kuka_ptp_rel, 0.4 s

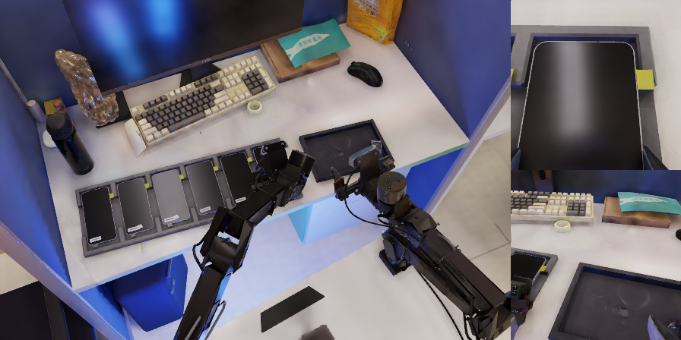R joints 7 5 6 -14 10 -1, 243 -296 143, 97 -3 -26, -2 -100 5, 87. L joints -57 142 109 -19 -36 -35, 378 -157 16, 72 -15 -68, -20 -98 0, 76. Camera -226 225 1209, 45 -24 -86, -48 -88 -1

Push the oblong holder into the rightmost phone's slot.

R: GRIP(87.8)
L: PTP_REL {A1 0.08, A2 -0.05, A3 -0.40, A4 0.45, A5 0.11, A6 0.30}
L: GRIP(87.6)
